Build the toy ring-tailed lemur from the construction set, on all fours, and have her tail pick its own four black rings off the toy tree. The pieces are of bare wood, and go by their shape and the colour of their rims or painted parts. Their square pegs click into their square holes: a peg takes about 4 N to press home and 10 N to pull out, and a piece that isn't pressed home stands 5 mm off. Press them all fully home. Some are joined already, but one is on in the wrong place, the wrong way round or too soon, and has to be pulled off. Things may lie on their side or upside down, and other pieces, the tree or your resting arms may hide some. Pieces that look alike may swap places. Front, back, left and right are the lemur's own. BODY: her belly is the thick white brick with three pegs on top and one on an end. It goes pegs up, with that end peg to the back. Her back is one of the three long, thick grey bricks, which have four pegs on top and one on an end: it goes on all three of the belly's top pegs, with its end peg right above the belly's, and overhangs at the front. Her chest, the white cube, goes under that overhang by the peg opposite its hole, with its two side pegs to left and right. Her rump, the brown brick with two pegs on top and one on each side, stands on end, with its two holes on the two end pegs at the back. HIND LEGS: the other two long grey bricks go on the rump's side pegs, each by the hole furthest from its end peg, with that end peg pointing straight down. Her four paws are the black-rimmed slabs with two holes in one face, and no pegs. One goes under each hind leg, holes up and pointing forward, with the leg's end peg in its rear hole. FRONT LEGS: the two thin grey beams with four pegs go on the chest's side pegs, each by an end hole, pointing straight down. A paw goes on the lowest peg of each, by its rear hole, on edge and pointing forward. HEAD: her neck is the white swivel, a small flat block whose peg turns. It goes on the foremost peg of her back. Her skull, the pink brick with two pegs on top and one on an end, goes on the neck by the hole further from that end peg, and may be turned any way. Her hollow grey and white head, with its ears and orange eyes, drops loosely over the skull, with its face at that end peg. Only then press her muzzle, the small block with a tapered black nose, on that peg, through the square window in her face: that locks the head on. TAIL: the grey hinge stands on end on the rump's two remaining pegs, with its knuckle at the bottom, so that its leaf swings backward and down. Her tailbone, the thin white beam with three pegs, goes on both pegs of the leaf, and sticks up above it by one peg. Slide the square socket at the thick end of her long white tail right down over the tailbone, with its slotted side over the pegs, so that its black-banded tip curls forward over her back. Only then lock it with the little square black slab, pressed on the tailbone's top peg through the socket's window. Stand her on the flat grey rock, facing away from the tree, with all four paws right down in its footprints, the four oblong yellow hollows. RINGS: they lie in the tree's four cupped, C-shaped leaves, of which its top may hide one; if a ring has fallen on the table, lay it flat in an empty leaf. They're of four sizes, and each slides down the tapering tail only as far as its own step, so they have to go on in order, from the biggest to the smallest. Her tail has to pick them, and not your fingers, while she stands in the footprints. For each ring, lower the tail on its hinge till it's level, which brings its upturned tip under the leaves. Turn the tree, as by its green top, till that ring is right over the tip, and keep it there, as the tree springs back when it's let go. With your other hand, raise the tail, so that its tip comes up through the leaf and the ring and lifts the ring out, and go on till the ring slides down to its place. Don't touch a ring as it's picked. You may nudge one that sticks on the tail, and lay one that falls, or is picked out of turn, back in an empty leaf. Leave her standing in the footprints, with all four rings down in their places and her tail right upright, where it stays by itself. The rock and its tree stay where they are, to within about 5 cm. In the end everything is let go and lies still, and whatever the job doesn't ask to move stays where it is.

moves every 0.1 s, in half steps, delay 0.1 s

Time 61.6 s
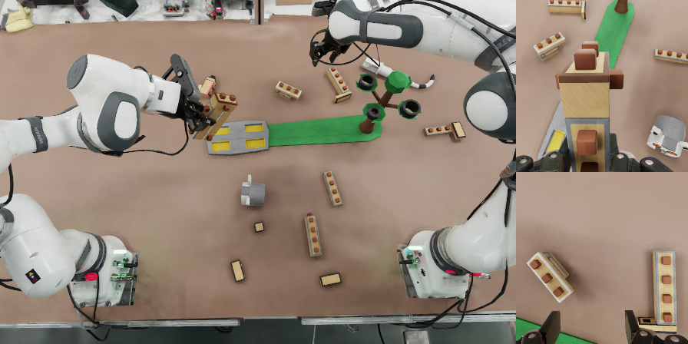C570 R558722429486599501592513536062e617617326 L468691356554582518539494408031e363594262

R597598614498496471500
R573586588496496478500
R551574569498496482500
R530550547498496488500
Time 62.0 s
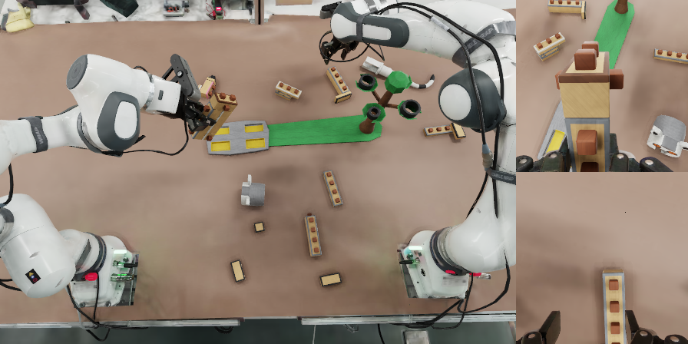C570 R571736443496600501593504537062e616629336 L468691356554582518539494408031e363594262

R520530531498498490500
R516512520498498490500
R516504515498498490500
R517502513498498490500
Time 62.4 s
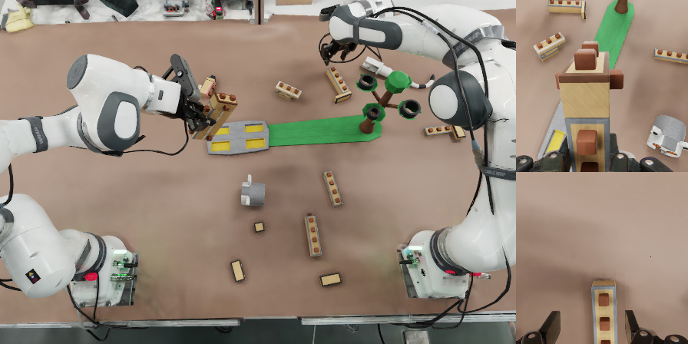C570 R572741446497600500593503537062e615634340 L468691356554582518539494408031e363594262

R517504513499498492500
R517508511499498492500
R517508511499498492500
R517508511499498492500
R517508511499498492500
R517508511499498492500
R517508511499498492500
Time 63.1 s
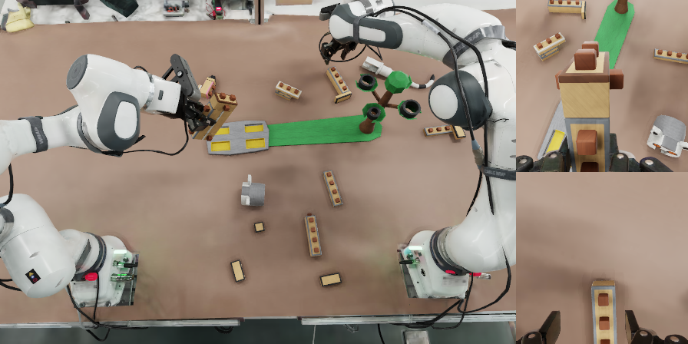C570 R573740446497600500593502537062e615634340 L468691356554582518539494408031e363594262

R512508510499498492500
R508508510
R505506507
R501504504
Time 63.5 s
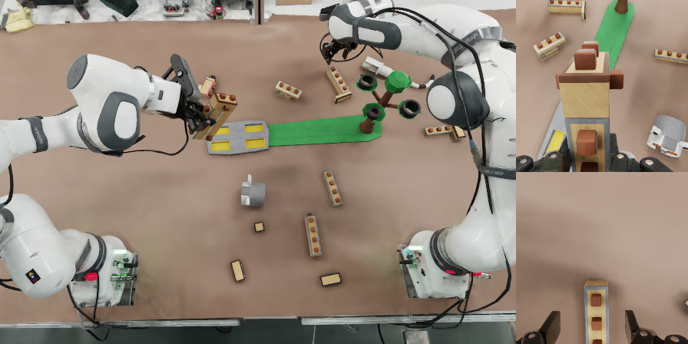C570 R574741447501600500592500539062e615636340 L468691356554582518539494408031e363594262

hold
hold
hold
hold
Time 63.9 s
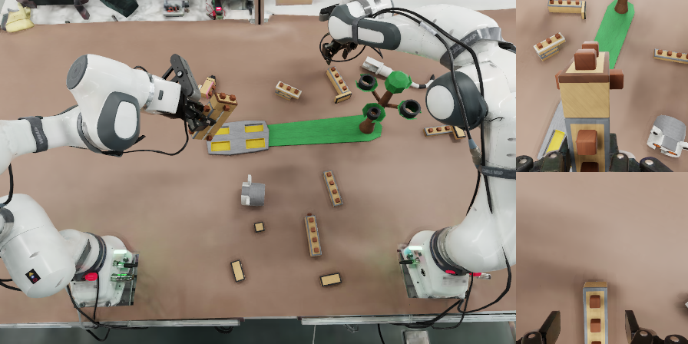C570 R574741447501600500592499539062e615636341 L468691356554582518539494408031e363594262

hold
hold
R498526501
R497550499
R498546501
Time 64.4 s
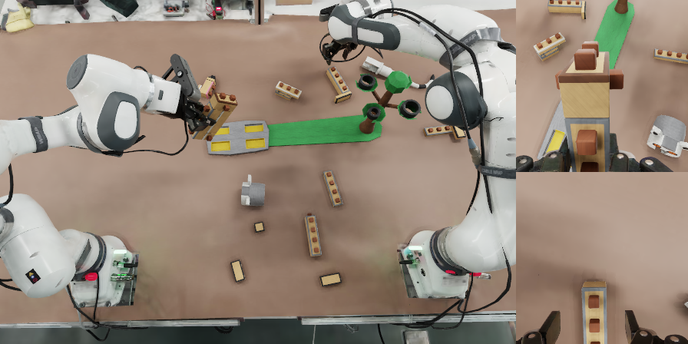C570 R575742447502600499592499539062e615637341 L468691356554582518539494408031e363594262

R495554504
R494552506
R492548507
R492532507
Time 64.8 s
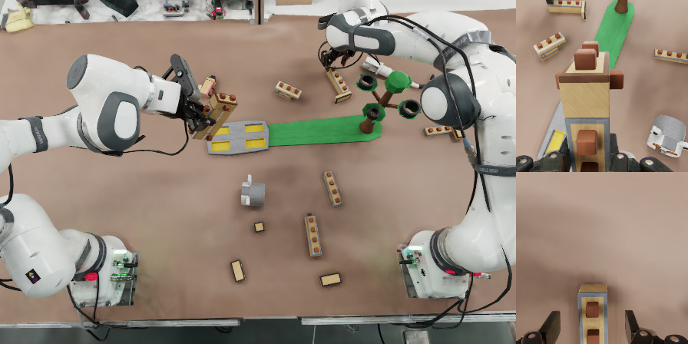C570 R575751446502600498592499539062e614640343 L468691356554582518539494408031e363594262

R492526507
R493522509
R492520507
R492520507
